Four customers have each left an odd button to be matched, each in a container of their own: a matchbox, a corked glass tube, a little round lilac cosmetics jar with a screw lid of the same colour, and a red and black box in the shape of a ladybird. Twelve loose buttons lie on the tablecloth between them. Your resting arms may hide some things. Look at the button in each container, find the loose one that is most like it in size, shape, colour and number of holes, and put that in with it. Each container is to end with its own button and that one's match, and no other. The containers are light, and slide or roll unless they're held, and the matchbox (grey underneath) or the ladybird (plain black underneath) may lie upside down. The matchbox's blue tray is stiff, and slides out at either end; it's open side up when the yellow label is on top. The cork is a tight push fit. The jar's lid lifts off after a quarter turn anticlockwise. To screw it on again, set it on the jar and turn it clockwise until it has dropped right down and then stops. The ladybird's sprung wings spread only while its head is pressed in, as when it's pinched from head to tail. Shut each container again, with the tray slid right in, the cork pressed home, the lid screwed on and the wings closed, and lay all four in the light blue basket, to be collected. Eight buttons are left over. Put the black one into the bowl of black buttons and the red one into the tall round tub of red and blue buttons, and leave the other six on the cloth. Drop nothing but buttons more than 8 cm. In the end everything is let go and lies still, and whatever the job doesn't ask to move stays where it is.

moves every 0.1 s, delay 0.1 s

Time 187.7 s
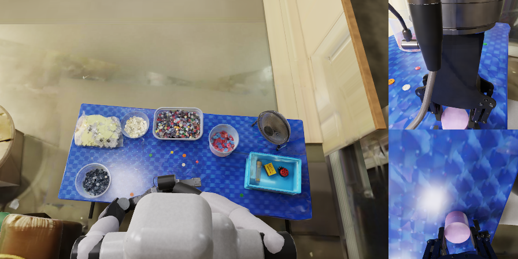C570 R477843296500600500511500401042e539745260 L476850294581549531536499407058e419745240

L497495500
L493490498
L489490496
L490490496
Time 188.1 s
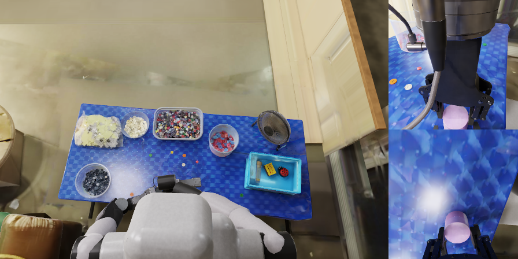C570 R477843296500600500511500401042e539745260 L473847293581549531536500407058e416744237

L491490497
L490490497
L492492497
L496495499
